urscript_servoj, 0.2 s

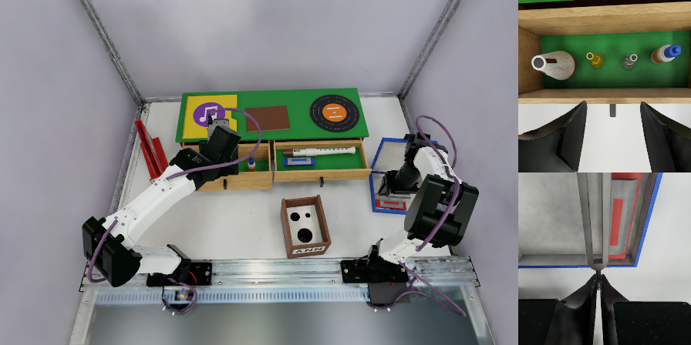R joints -22 88 59 -59 3 74, 243 -373 62, -2 -5 -100, -100 10 2, 4. L joints -39 74 69 -48 -28 -29, 284 160 203, 70 2 -71, 0 -100 -2, 55. Camera -178 35 956, 50 1 -87, -1 -100 -2
servoj([-0.3772, 1.5441, 1.0259, -1.0307, 0.0481, 1.2912]) # right
rq_move(243) # right
servoj([-0.6757, 1.2839, 1.2011, -0.8315, -0.4868, -0.5012]) # left
rq_move(101) # left

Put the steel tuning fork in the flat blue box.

servoj([-0.4081, 1.5422, 1.0086, -0.9416, 0.0600, 1.2674]) # right
rq_move(255) # right
rq_move(103) # left
